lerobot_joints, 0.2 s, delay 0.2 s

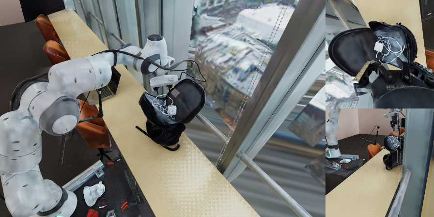R joints 13 25 6 -80 -3 114 -50, 694 229 388, 15 6 -99, -93 35 -12, 65. Camera 345 -440 1036, 32 61 -72, 89 -46 0
{"j1.pos": 13.2, "j2.pos": 25.2, "j3.pos": 6.3, "j4.pos": -79.7, "j5.pos": -3.3, "j6.pos": 113.8, "j7.pos": -49.9, "grip.pos": 73}

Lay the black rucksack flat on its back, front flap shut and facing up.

{"j1.pos": 13.3, "j2.pos": 24.7, "j3.pos": 8.3, "j4.pos": -77.7, "j5.pos": -3.9, "j6.pos": 107.2, "j7.pos": -57.2, "grip.pos": 63}
